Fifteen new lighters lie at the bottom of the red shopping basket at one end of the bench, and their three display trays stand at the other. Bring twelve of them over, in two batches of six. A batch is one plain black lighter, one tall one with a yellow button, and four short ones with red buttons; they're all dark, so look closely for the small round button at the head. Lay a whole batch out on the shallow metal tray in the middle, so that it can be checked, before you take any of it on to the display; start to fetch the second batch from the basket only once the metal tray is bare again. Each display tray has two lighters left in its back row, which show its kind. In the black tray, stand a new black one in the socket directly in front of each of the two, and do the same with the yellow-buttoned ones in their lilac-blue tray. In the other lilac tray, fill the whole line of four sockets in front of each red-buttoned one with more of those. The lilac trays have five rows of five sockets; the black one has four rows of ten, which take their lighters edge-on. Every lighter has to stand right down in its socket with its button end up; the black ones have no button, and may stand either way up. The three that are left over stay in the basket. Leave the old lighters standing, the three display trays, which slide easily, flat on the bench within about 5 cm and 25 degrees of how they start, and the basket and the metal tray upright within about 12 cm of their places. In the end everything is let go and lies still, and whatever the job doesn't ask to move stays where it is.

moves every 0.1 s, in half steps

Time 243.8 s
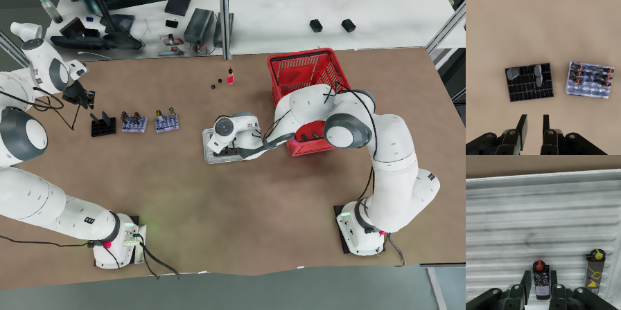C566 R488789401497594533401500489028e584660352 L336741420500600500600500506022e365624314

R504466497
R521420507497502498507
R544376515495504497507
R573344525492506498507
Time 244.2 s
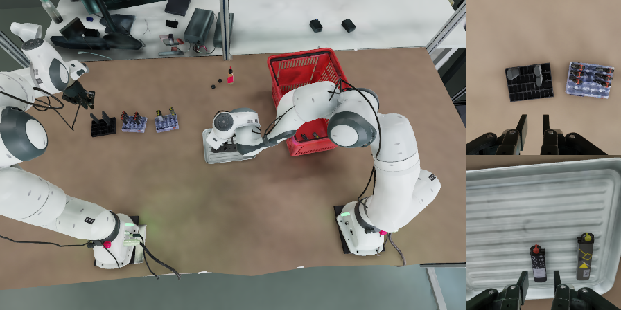C566 R487780403495594533400498492035e587656351 L336741420500600500600500506022e365624314

R597330526489504496500
R614332525489504496500
R622340519487504495500
R621348517487506495500
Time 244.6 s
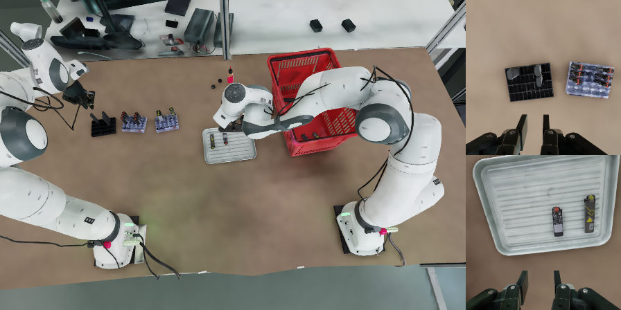C566 R498755412495596529400496496035e600643347 L336741420500600500600500506022e365624314

R618354515487506495500
R618358518487506495500
R619362520487504495500
R625372526487504495500
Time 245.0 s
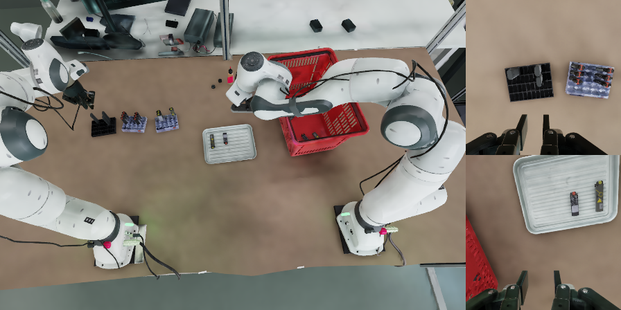C566 R511735417496597524400496501035e609634340 L336741420500600500600500506022e365624314

R630380529489504496500
R640396536488506498500
R644410541488506498500
R652438548487504499500
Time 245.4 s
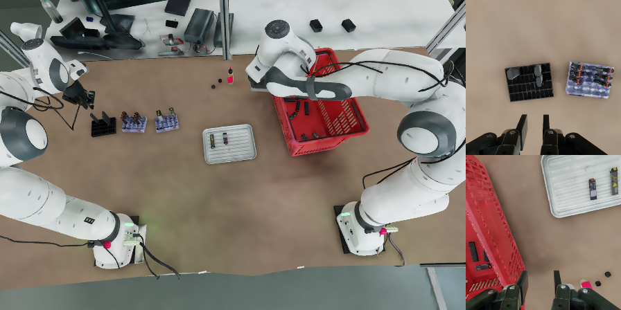C566 R532717428498598520400497506035e617627332 L336741420500600500600500506022e365624314

R655460551487504499500
R655496554486504501500
R654524553484506500500
R641562546484506500500
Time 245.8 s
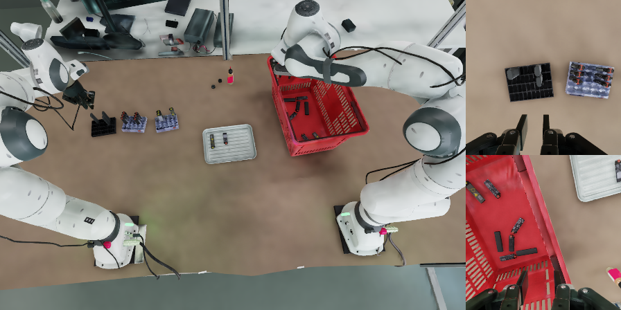C566 R556715439500599516401498512035e622626332 L336741420500600500600500506022e365624314

R626590540486506501500
R599622532485504503500
R576644533485504506500
R560660531487502507500
